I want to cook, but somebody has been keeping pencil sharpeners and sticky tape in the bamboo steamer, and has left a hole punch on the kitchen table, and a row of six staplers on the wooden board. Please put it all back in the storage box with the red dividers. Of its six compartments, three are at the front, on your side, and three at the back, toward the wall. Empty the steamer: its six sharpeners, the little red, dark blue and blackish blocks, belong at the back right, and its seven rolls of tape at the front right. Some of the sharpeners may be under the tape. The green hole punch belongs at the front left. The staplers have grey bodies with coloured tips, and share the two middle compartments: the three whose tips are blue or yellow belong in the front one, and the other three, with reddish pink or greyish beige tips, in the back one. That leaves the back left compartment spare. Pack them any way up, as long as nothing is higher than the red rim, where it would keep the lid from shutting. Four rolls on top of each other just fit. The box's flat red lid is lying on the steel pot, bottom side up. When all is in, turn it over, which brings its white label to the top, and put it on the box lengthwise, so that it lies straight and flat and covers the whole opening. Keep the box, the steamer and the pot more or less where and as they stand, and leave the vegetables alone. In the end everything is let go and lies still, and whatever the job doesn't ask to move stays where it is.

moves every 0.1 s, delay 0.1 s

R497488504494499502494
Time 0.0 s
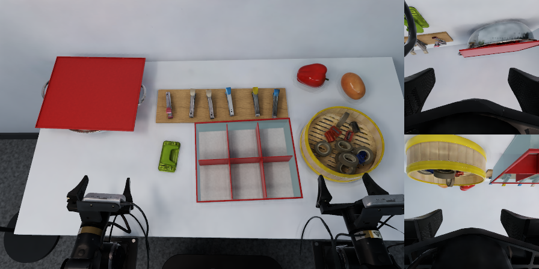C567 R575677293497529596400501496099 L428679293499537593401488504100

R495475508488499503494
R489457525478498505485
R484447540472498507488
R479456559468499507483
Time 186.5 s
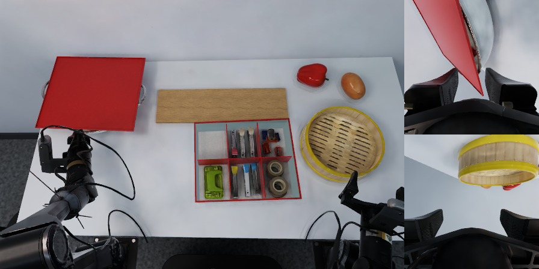C567 R594676290537529588408501538098 L396688326459546579479579443037

L425500510521470501500
L436502509519475501500
L454503506514483502500
L467503503510488502500
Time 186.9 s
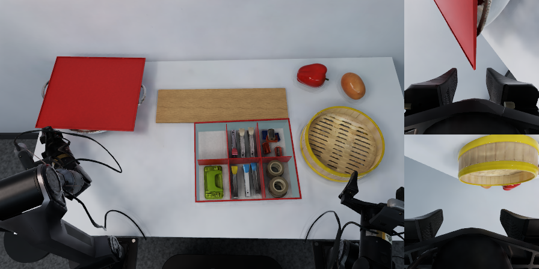C567 R594676290537529588408501538098 L374689329435531570496590456039

L480501501506493501500
L488500500503495501500
L492500500501497501500
L494501500
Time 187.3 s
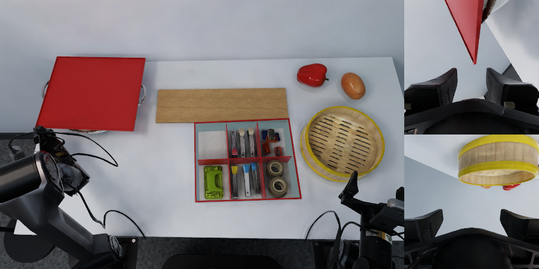C567 R594676290537529588408501538098 L369690330431526567498593462039

L495501500
L495501500
L496500500
L497500500
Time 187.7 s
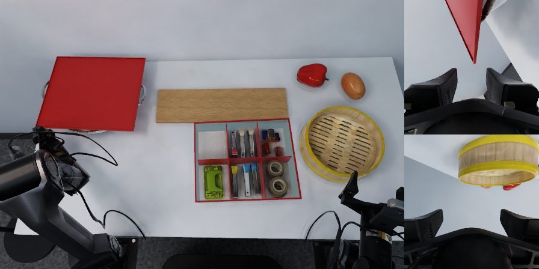C567 R594676290537529588408501538098 L368690330430526567498593462039

L498500499
hold
hold
hold
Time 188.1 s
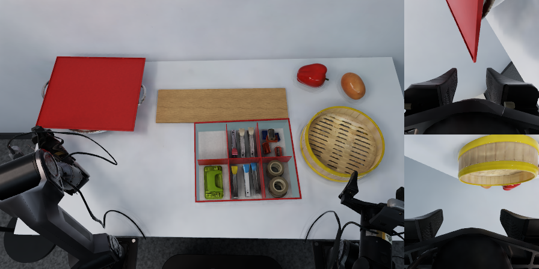C567 R594676290537529588408501538098 L367690330429525566498593463039

hold
L498504510
L495507519
L494509527
L495511530
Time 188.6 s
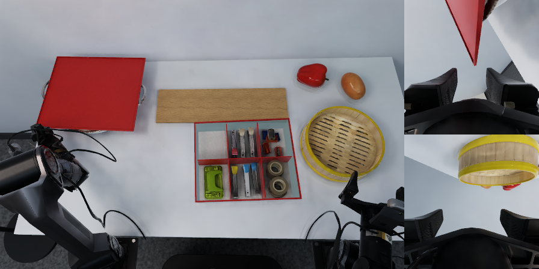C567 R594676290537529588408501538098 L365691333428524565497593463039

L498511525
L500511520
L502508511499501498495
L503506506499501498495
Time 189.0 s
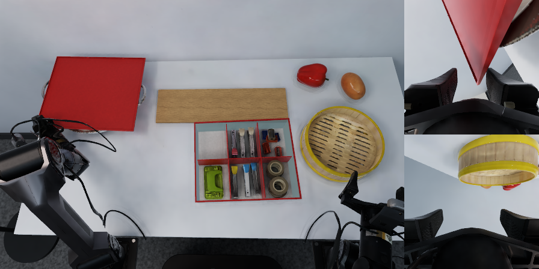C567 R594676290537529588408501538098 L363693341428523565497593463038

L504504503499501498482
L504504503499501498484
L504503503499501498482
L504503503499501498489
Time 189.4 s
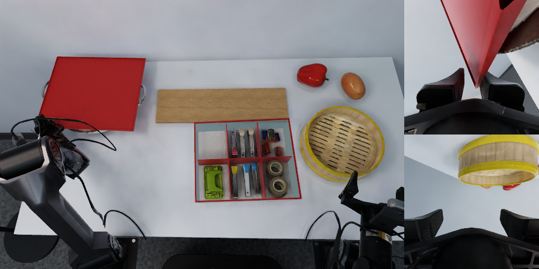C567 R594676290537529588408501538098 L363693341428524565497593463017

L504490503503501498492
L503476503508501499500
L503465504511501499491
L502460505512501499492
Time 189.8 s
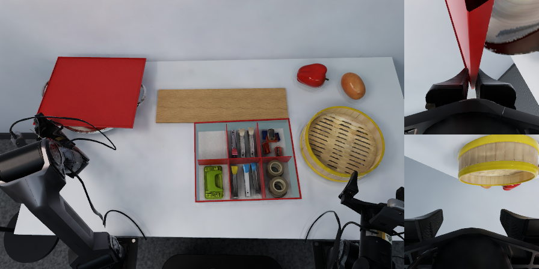C567 R594676290537529588408501538098 L363690342428522566498594466007

L502465504510501499494
L501472503507501499495
L501482502505500499500
L500488501504500500496
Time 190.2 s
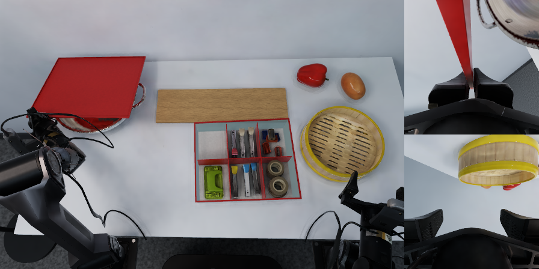C567 R594676290537529588408501538098 L364682343429518568499597474005

L499490501504500500496
L499490501504500500496
L499490501503500500496
L499490501504500500496
L499491501503500500496
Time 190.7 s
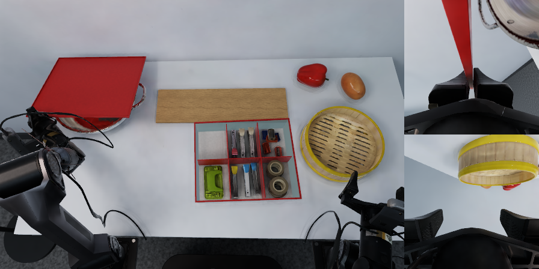C567 R594676290537529588408501538098 L364681343429518568499597474004

L499492501503500500496
L500494501
L500497500
hold
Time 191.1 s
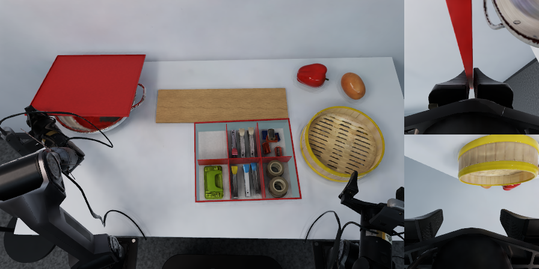C567 R594676290537529588408501538098 L364679344429516569499597476004

hold
hold
hold
L509489498500502504496
L518480497499505507496
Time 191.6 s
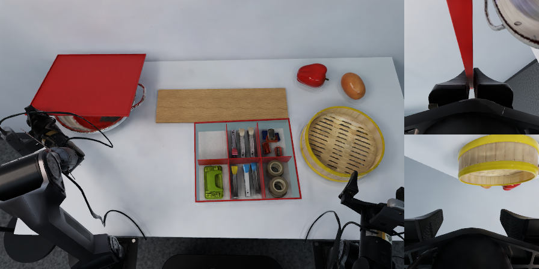C567 R594676290537529588408501538098 L365679344430516569499597477004

L535464493498509514496
L549453491497513520496
L560446487497515525496
L564444485497516528496
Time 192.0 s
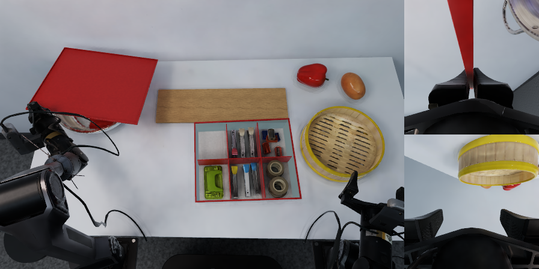C567 R594676290537529588408501538098 L375666342436506576483596478004

L567445484498516530496
L568446483499516532496
L569448483501516534496
L570449483502516535496
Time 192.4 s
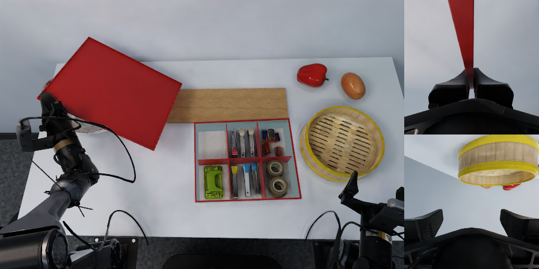C567 R594676290537529588408501538098 L397646337453487587450585486004

L572452482503515537496
L574454482504514538496
L576460480506513539496
L577464479507512540496
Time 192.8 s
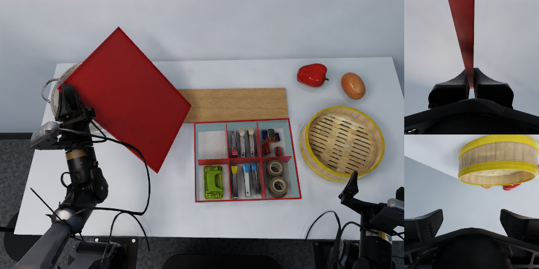C567 R594676290537529588408501538098 L421628330480466592420560504004

L580471477508512541496
L581475475510511543496
L584485475510510543496
L586493476511509543496
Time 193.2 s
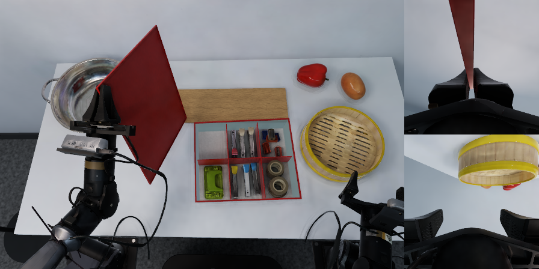C567 R594676290537529588408501538098 L448618322513455588405519524004

L587505477510508542496
L586515479510507542496
L584527481509506541496
L582536482508505540496
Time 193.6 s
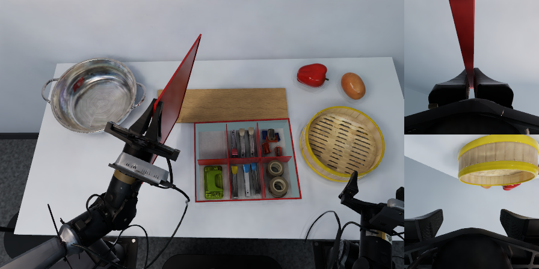C567 R594676290537529588408501538098 L476618312545456578411474537004

L580543482507504539496
L578546482508504538496
L576551482508503538496
L575556481508502538496
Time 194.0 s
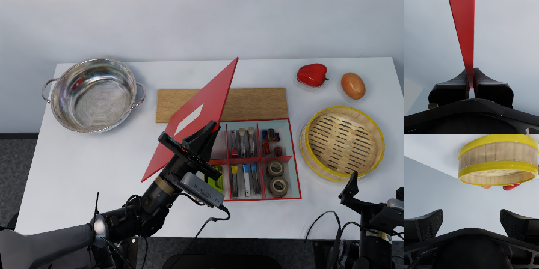C567 R594676290537529588408501538098 L501630306565472571431440540004

L573559480508501537496
L572560481508501537496
L570562481508500536496
L570563481508500535496
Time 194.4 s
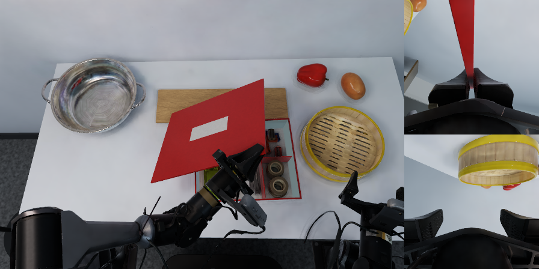C567 R594676290537529588408501538098 L525647299573492568458417536004

L564562480507500532496
L559559480506501529496
L547552481505501524496
L538546482504502521496
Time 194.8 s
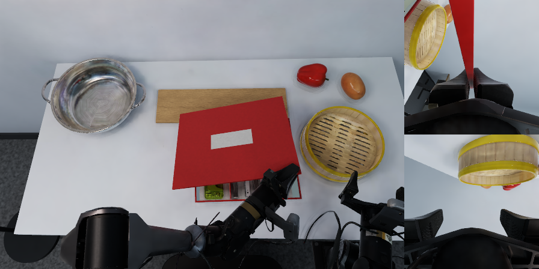C567 R594676290537529588408501538098 L545665293573510568483407531004

L526535486503502517496
L519527489503502513496
L511518493503502510496
L506513494503502508496
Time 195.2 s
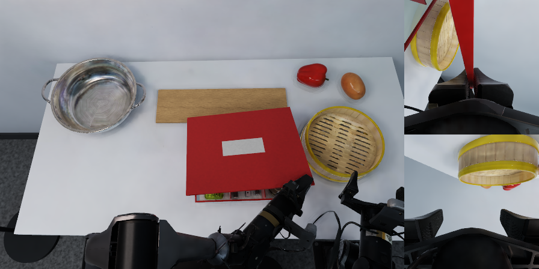C567 R594676290537529588408501538098 L553673290571518568494405531004

L503510495503503507496
L503510495503503506496
L503510495503503506496
L502509495503503506496
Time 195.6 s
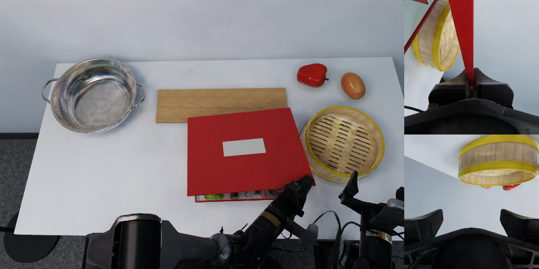C567 R594676290537529588408501538098 L554674290571519568496405530004

L502508495502502505496
L502505496502502504496
L501503498
hold
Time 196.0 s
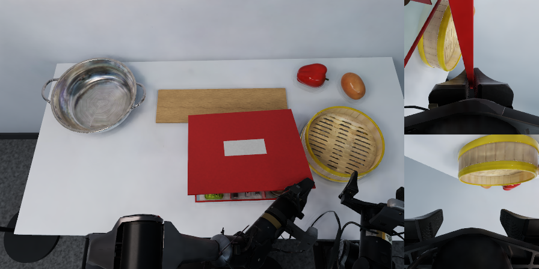C567 R594676290537529588408501538098 L554676288571520567501404528004

hold
hold
L500509496500501499496
L501518492
L500525491493501498496
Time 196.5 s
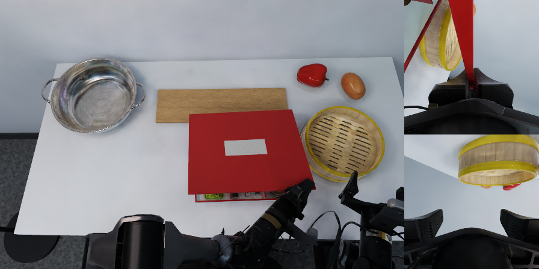C567 R594676290537529588408501538098 L555678288572521566502404528004

L499528493485500497496
L498530495480500497509
L499538493474500498500
L498542493475500499500
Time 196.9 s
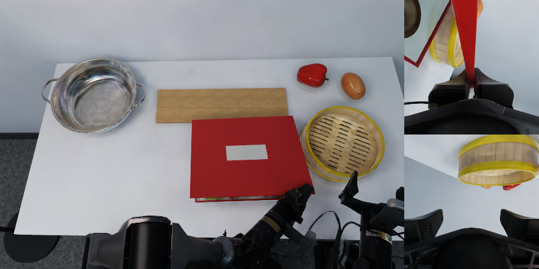C567 R594676290537529588408501538098 L555682286573523564500406534005

L497541493480499500500
L496534495484498500514
L495530495486498500500
L495523497489498501496
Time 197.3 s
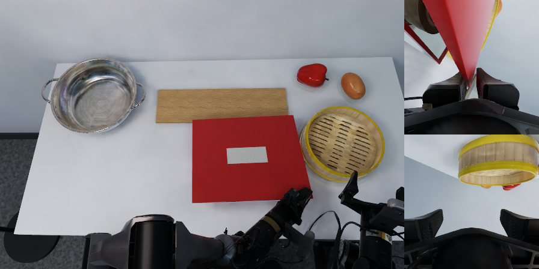C567 R594676290537529588408501538098 L556690284574532559501412547016

L495509501494497499489
L496505502496498499495
L496505502496498499500
L496505502496498499500
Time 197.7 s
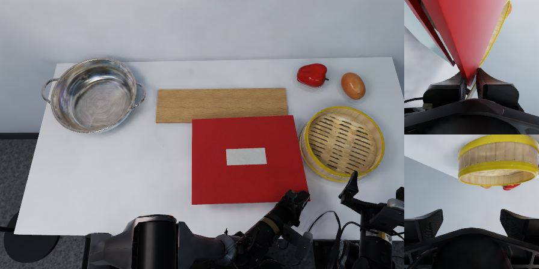C567 R594676290537529588408501538098 L556693283574535558502413550012

L496504502496498499500
L496504502497498499500
L497504501
L498503501
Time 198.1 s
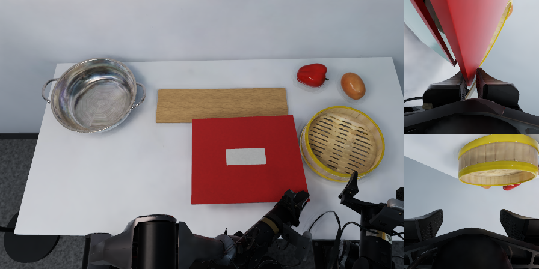C567 R594676290537529588408501538098 L555693283574535557501414551012

L499502501
L499501501
hold
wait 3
L499501501500500501509
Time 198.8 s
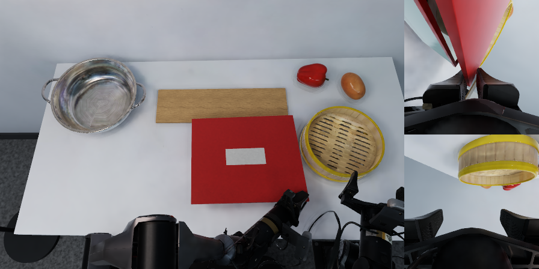C567 R594676290537529588408501538098 L555693283574535557500415552012

L499501501500500501509
L505499494501504501506
L512495488503509500500
L516497482503513500500
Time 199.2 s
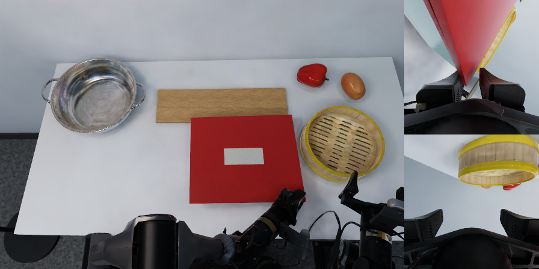C567 R594676290537529588408501538098 L554695284573538557500417555021

L519498478503515500500
L519501475503516500500
L518504474503517500500
L517488475503518500512
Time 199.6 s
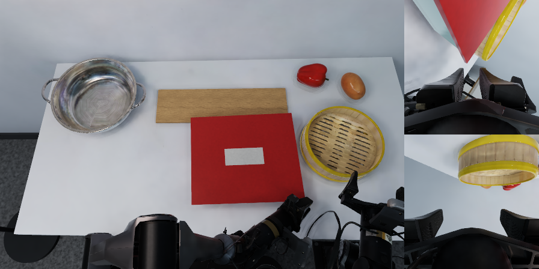C567 R594676290537529588408501538098 L558696278580537547506417555021

L516470477503518500512
L511450488503514500539
L507434498503510499533
L504432505504507498540
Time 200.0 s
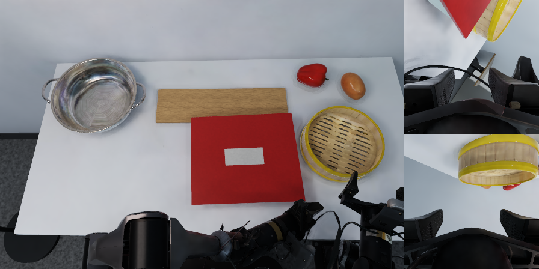C567 R594676290537529588408501538098 L561689273585539534516418555055

L502437508505506499527
L502453506504504499524
L502464504504504500512
L502476501504503499505
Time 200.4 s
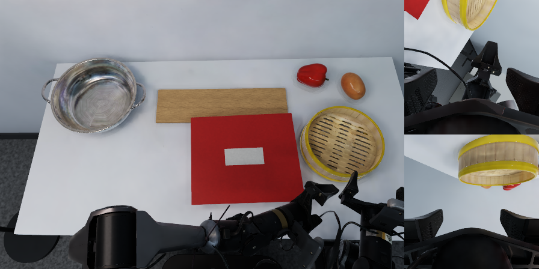C567 R594676290537529588408501538098 L561673275587538531517417554096

L503483500504503499500
L503487499504502499500
L503487499504502499500
L504487498505502498500
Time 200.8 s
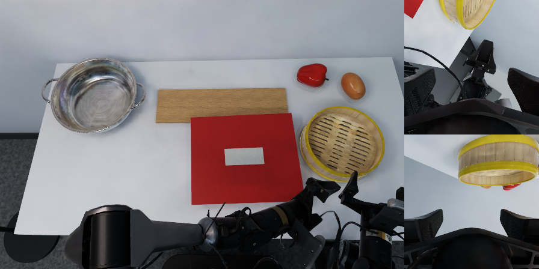C567 R594676290537529588408501538098 L561672276587539531518418554099

L504486498505503498500
L503488498504502498500
L503491498503502499500
L502496499
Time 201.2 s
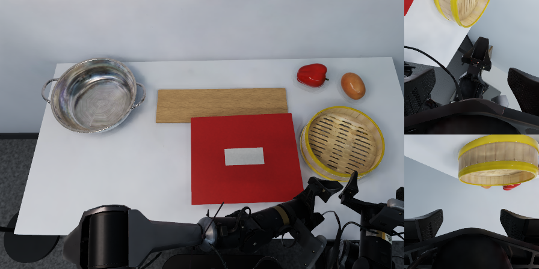C567 R594676290537529588408501538098 L562669276588537531517416552099

L501499499
hold
hold
hold
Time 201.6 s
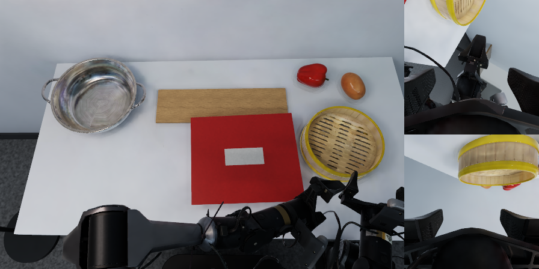C567 R594676290537529588408501538098 L562668276588536530518415550099

hold
hold
hold
hold
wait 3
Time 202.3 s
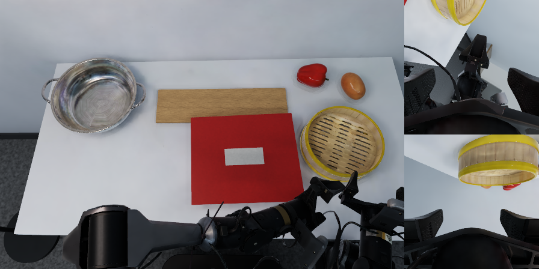C567 R594676290537529588408501538098 L562668276588537530518416551099

hold
hold
hold
hold
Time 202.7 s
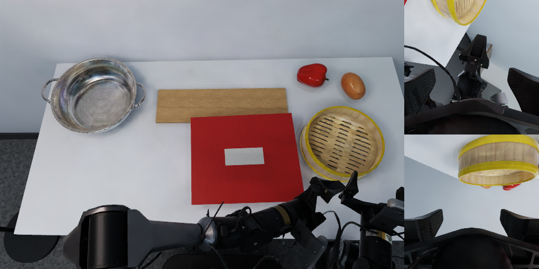C567 R594676290537529588408501538098 L562668276588537530518416551099

done
